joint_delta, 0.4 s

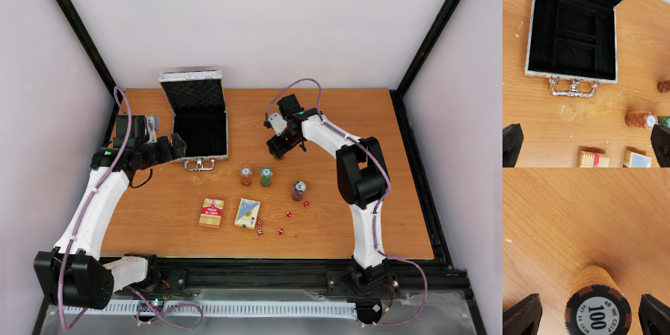R joints 25 123 96 -41 -7 -17, 444 -80 66, 28 26 -92, 67 -74 -1, 66. L joints -4 68 62 -43 11 -21, 324 248 222, 62 -24 -75, 9 -92 37, 89. Camera -172 -6 965, 51 2 -86, 1 -100 -2

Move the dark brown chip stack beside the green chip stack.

R499515509504508513462
